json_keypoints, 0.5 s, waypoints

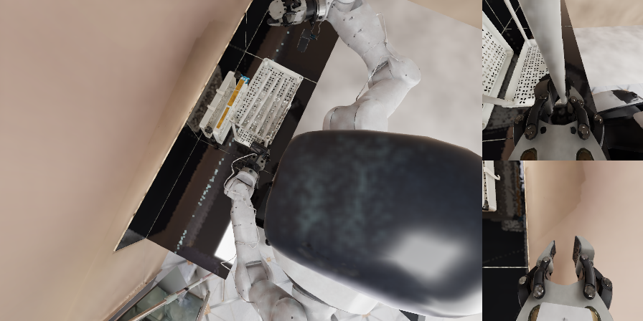R 308 -579 401, 85 52 1, 0 -1 100, 34. L 181 -232 95, -21 -93 -31, -98 21 3, 9. Camera 218 14 1062, 5 -15 -99, -95 -31 0
{"right": {"points": [205.9, -641.7, 399.9, 308.2, -578.8, 373.5, 308.1, -579.1, 427.6]}, "left": {"points": [206.7, -120.8, 132.5, 167.3, -229.0, 95.7, 195.3, -235.2, 95.0]}}

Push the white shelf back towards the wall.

{"right": {"points": [205.6, -642.6, 399.7, 308.0, -579.8, 372.8, 307.9, -580.3, 428.1]}, "left": {"points": [230.7, -88.4, 132.6, 194.6, -197.1, 95.6, 214.0, -201.6, 95.1]}}
